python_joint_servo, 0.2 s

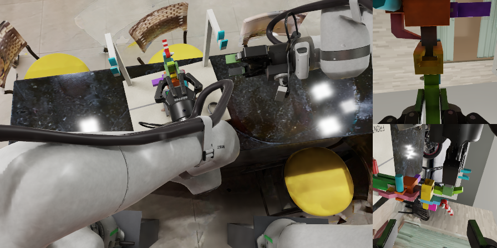R joints -7 7 3 -133 74 95 124, 467 -87 273, -8 97 -24, -15 22 96, 83. L joints -12 -1 -43 -152 104 100 29, 455 67 274, 95 30 -1, -30 95 -1, 18. Camera 75 5 917, 32 2 -95, 4 -100 -1
right.servo_j([-0.117, 0.116, 0.053, -2.318, 1.297, 1.665, 2.171])
right.gripper.move(0.083)
left.servo_j([-0.212, -0.014, -0.753, -2.648, 1.821, 1.737, 0.505])
left.gripper.move(0.018)

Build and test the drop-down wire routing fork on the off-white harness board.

left.servo_j([-0.217, 0.006, -0.756, -2.641, 1.816, 1.721, 0.508])
left.gripper.move(0.000)
